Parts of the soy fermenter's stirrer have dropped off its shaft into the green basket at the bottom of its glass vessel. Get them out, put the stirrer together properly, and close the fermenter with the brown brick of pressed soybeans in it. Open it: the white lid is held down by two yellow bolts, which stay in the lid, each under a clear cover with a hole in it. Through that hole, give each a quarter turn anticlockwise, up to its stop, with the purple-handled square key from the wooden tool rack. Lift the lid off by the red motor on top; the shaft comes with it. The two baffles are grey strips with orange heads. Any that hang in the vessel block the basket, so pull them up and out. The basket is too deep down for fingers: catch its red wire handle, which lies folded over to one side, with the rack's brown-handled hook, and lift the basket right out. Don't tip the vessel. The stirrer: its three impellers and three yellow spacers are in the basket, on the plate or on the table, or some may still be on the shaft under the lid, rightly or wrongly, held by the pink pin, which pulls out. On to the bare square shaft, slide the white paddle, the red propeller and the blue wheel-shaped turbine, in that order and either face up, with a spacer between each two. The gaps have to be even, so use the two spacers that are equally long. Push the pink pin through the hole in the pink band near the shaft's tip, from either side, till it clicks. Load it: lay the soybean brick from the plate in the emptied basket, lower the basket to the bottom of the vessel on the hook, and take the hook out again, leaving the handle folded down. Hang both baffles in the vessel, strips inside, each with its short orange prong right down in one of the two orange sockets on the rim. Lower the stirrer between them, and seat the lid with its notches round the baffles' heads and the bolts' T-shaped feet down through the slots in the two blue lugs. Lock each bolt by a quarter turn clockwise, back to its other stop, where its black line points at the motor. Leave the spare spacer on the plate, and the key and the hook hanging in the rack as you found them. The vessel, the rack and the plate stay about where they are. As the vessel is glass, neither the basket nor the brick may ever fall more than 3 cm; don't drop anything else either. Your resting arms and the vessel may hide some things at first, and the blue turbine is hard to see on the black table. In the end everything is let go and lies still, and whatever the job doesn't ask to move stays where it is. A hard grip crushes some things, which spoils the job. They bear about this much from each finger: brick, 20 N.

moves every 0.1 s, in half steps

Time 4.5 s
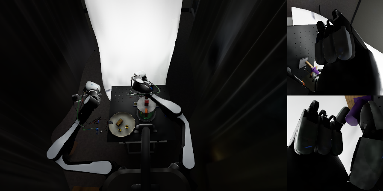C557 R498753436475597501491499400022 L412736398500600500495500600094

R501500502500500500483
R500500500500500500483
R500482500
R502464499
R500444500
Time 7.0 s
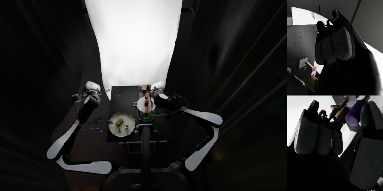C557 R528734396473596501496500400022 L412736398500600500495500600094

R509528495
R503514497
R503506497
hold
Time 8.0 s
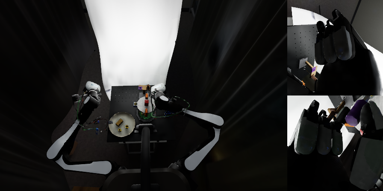C557 R529737395473596501497500400022 L412736398500600500495500600094

hold
hold
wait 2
R499504498
R499506498
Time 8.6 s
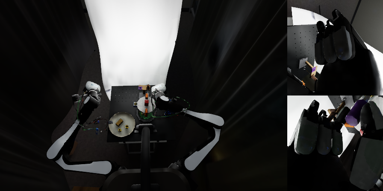C557 R529737394473596500497499400022 L412736398500600500495500600094

R500508500
R500508500
R500508500
R500508500
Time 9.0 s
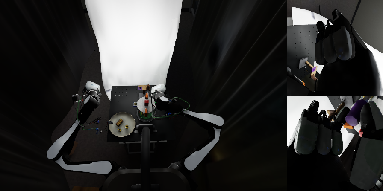C557 R529739395473596500497500400022 L412736398500600500495500600094

R500512500
R500514500
R502512499
R500506500
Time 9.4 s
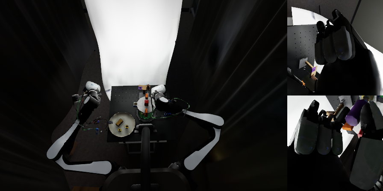C557 R529741395473596501497500400022 L412736398500600500495500600094

hold
hold
R500502500500482500490
R500504500500464500490
R503504500500448503490
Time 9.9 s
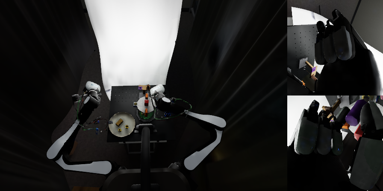C557 R529741395476597497517501401022 L412736398500600500495500600094

R503502500498440507490
R504502499497454508490
R507504499495470510490
R507504499495474507490
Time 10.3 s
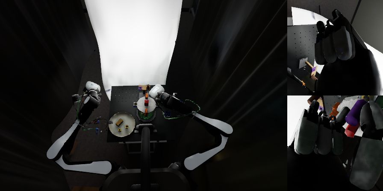C557 R529741395478597489549501413022 L412736398500600500495500600094

R504502499494476505490
R502502499494478505490
R500504497495478504490
R500504497495478504490
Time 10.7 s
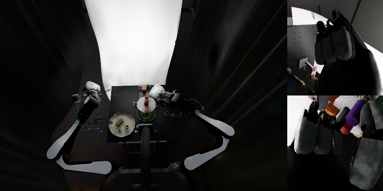C557 R528741395481597485565501424022 L412736398500600500495500600094

R500502497495478504490
R500502497495478504490
R503504497494478502490
R500504497494478502490
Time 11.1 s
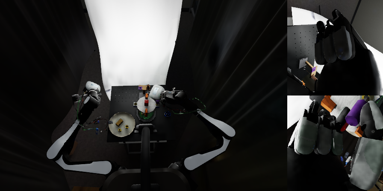C557 R528741395484597481578501438022 L412736398500600500495500600094

R500504497494478502490
R502504496494476502490
R503504497494472500490
R504504499494472500490
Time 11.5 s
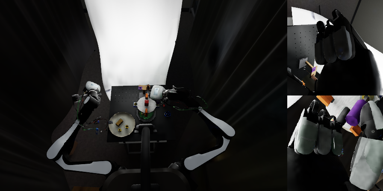C557 R529741395486596478588502453022 L412736398500600500495500600094

R503504497494470500490
R503504497496456498490
R502504499497442497490
R500504500495446497490
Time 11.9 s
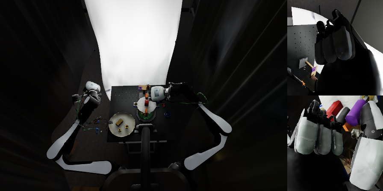C557 R528741395495597475599502485022 L412736398500600500495500600094

R499504498495454497490
R497504500496458495490
R497504500497458497490
R497504500497476497490
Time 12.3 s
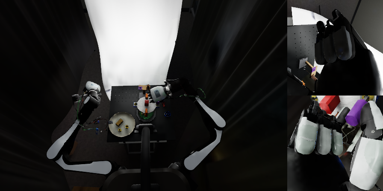C557 R528741395502597474599501513022 L412736398500600500495500600094

R499504498497492497490
R500502500499506498490
R503500500499516498490
R503494500500512497490
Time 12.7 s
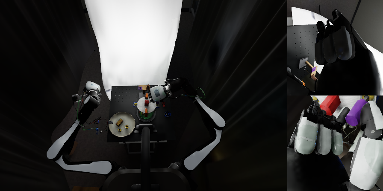C557 R528741395502596472600500508022 L412736398500600500495500600094

R502488499
R502476499
R503466500
R501476502
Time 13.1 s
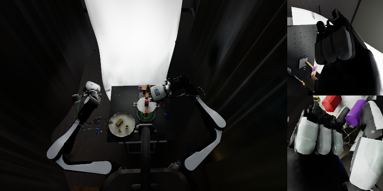C557 R529737395503596472600499507022 L412736398500600500495500600094

R497488503
R498496501
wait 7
R496484501500508500490
R492470499500512500490
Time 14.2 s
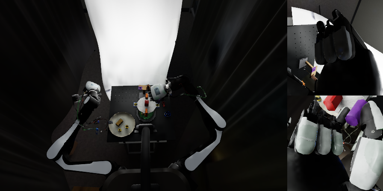C557 R529736395503596471600498504022 L412736398500600500495500600094

R473464499503526503490
R461468497503538503490
R451466498507550502490
R445464497507558502490
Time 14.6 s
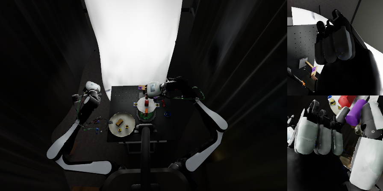C557 R522729394493595470595498470022 L412736398500600500495500600094

R439460497510554502490
R439462497511550501490
R443468499510546499490
R438470496509542498490
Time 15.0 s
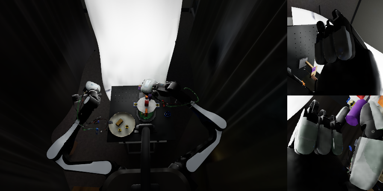C557 R513723394479595476574499433022 L412736398500600500495500600094

R438482496509544495490
R435490495508546493490
R431508494506550492490
R429522495505556490490
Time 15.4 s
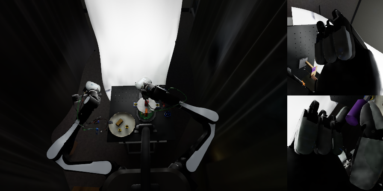C557 R504722396470595488539501408022 L412736398500600500495500600094

R430534492502554490490
R428540493502552490490
R438542493501542492490
R447542491501532492490
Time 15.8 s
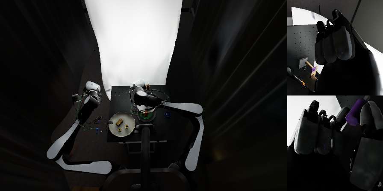C557 R494729397470595500502501400022 L412736398500600500495500600094

R462546490499516493490
R479550491499504496490
R489542494
R499530496
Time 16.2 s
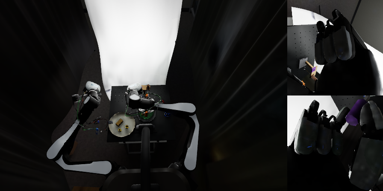C557 R490736395471596501497500400022 L412736398500600500495500600094

R500514497
R500506500
hold
hold
R500504497502496499490
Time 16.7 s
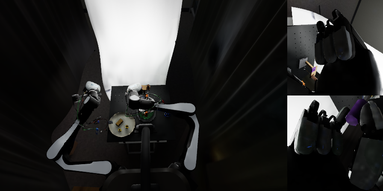C557 R490737395472596501497501400022 L412736398500600500495500600094

R499504496502494499490
R499504496
R500504497
hold
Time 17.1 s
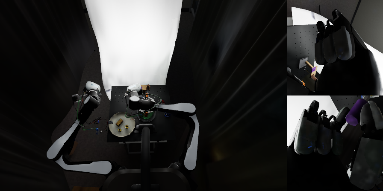C557 R490737395472596501499501400022 L412736398500600500495500600094

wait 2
R504502499504486499490
R506504500510474496490
R507504499507484499490
R508504501
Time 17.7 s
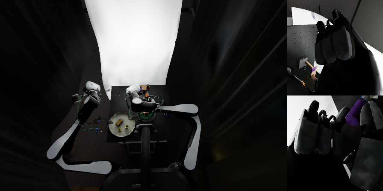C557 R490738395473596502511505401022 L412736398500600500495500600094

R507502502
hold
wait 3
R500502500
R498504501500504500490
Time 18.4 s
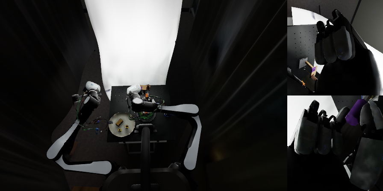C557 R490738395473596502510506401022 L412736398500600500495500600094

R498508501
R499510498
R500512500
R500516500
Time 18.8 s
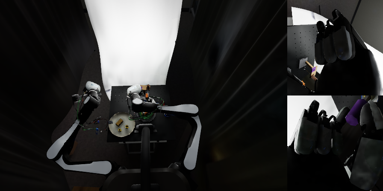C557 R490739395472596503508506401022 L412736398500600500495500600094

R500514500
R502508499
hold
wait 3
R500504500499482498490
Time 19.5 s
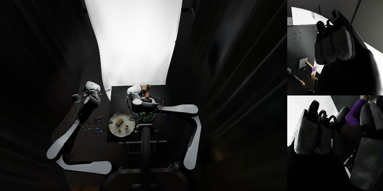C557 R490740395473596503511506401022 L412736398500600500495500600094

R501504502499464498490
R503504500498446501490
R506504500498434504490
R508504503495436507490
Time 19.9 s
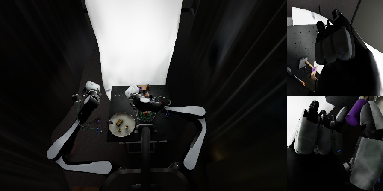C557 R489740395478597494551506414022 L412736398500600500495500600094

R510504505494442508490
R511504504494452508490
R510504502491460508490
R507504502492472507490
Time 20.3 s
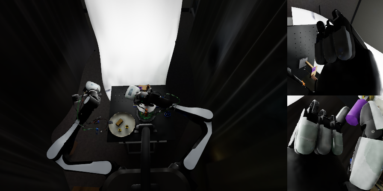C557 R489740395482597487578506438022 L412736398500600500495500600094

R506504500492486507490
R506504500494486502490
R503504500494484502490
R503504500494484502490
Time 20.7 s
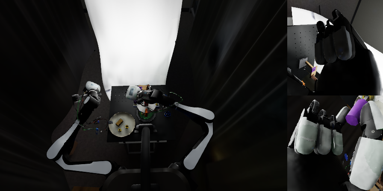C557 R490740396482597482587507450022 L412736398500600500495500600094

R504504499496484501490
R504504499496484501490
R503504500494484500490
R503504500494476500490
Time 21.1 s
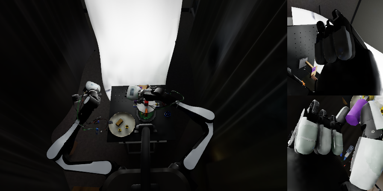C557 R490740396485597479593507463022 L412736398500600500495500600094

R503504500496464498490
R506504500494458500490
R504506502493454498490
R504506502495456497490
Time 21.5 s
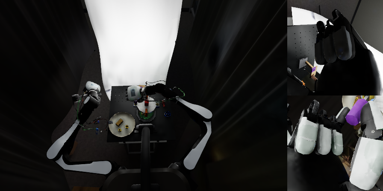C557 R490740396492597476600507494022 L412736398500600500495500600094

R501506502495456497490
R500506500497458497490
R497506500497460497490
R497506500497476497490
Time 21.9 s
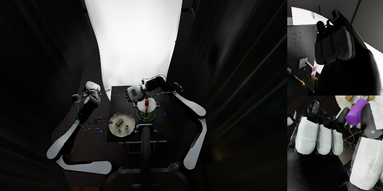C557 R490740396499596473598507521022 L412736398500600500495500600094

R499506498499492496490
R500504500500506497490
R503502500500516497490
R504496502503514497490
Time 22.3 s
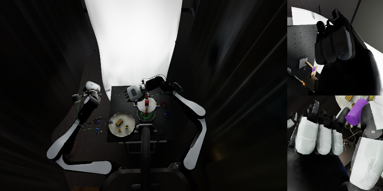C557 R490740396499596472598506517022 L412736398500600500495500600094

R503488500503506500490
R503476503
R503466503
R501472502
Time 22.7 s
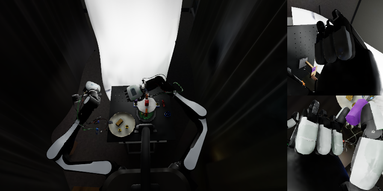C557 R490737396499596473599505515022 L412736398500600500495500600094

R500484503
R500494503
R500496503
R500494503
R500494503
R500496503
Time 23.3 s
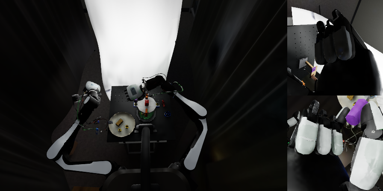C557 R490736396499596473599505515022 L412736398500600500495500600094

hold
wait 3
R500488503500504500490
R502476506500508500490
R503482519503522500490
